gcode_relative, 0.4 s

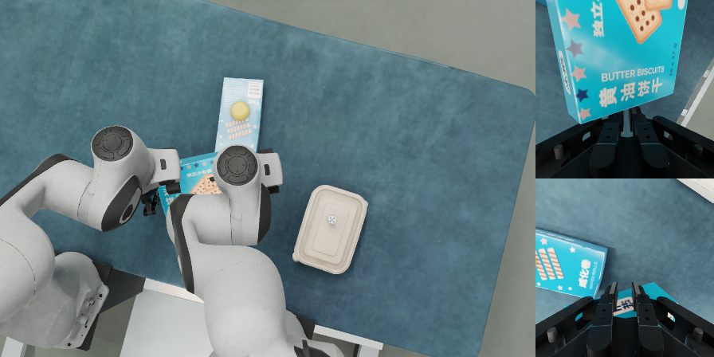R 324 -76 104, -3 5 -100, -91 -41 1, 19. L 248 94 110, -21 -8 -98, -88 -42 22, 8. Camera 253 -175 1400, 8 3 -100, 26 -97 -1

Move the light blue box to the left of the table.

T1 G91 G1 X12.6 Y37.3 Z-7.7 A-1.1 B3.7 C-3.2 S19.6
T2 G91 G1 X20.8 Y40.1 Z-7.9 A-1.3 B3.3 C-3.0 S7.9
